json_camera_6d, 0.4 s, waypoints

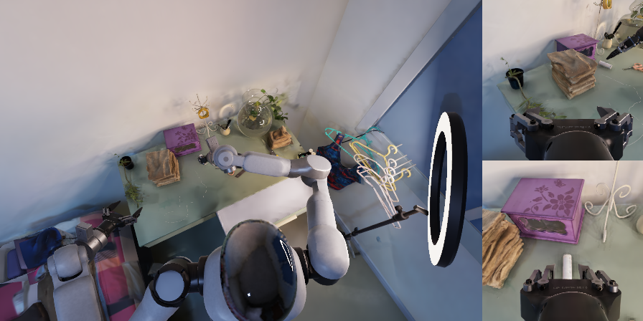R -187 -18 1144, -42 -2 91, 83 -40 38, 41. L -460 182 966, 23 -46 86, 96 23 -14, 102. Camera 1170, -1 -45 -89
{"right": {"position": [-0.187, -0.018, 1.144], "rotation": [-0.355, -0.916, -0.187, 0.834, -0.401, 0.380], "gripper": 0.041}, "left": {"position": [-0.460, 0.182, 0.966], "rotation": [0.128, -0.860, -0.494, 0.964, 0.226, -0.143], "gripper": 0.102}}

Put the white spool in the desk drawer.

{"right": {"position": [-0.193, -0.006, 1.178], "rotation": [-0.355, -0.918, -0.177, 0.834, -0.397, 0.383], "gripper": 0.042}, "left": {"position": [-0.460, 0.182, 0.966], "rotation": [0.128, -0.860, -0.494, 0.964, 0.226, -0.143], "gripper": 0.102}}
